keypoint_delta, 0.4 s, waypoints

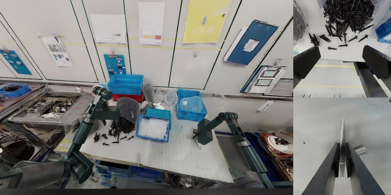R 354 710 383, -24 97 8, 36 1 93, 9. L -251 577 421, 0 100 1, 100 0 -5, 80. Base. Camera 755, -1 63 77, 100 1 0

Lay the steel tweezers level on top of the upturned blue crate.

R453426541516503522521502499 B500500500
